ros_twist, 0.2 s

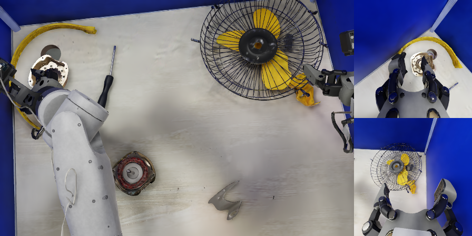R 454 -254 187, 79 11 -60, 13 -99 -1, 121. L 500 367 75, 54 55 -64, 77 -63 10, 36. Camera 238 70 908, 18 -2 -98, -10 -100 0

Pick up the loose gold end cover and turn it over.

right_twist: {linear: {x: 0.000, y: 0.000, z: 0.000}, angular: {x: 0.00, y: 0.00, z: 0.00}}
right_gripper: {position: 0.121}
left_twist: {linear: {x: 0.000, y: 0.000, z: -0.051}, angular: {x: 0.00, y: 0.00, z: 0.00}}
left_gripper: {position: 0.036}
